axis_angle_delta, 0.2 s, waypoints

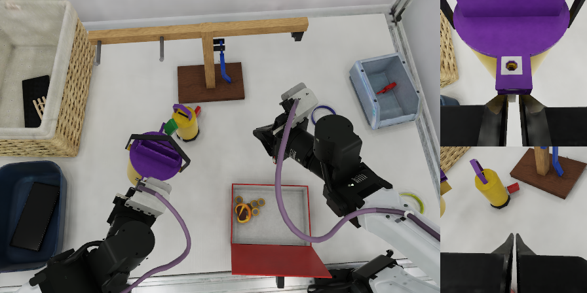R 323 -102 162, 73 60 -34, 56 -80 -22, 0. L 213 158 148, 87 -18 -45, -37 -85 -37, 8. Camera 68 -4 811, 33 -1 -94, -7 -100 -1

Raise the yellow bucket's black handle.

right position: 0.0 0.0 0.0
left position: 5.0 0.7 3.2; rotation: -0.76 -0.43 0.48 16.1; gripper: 0.0
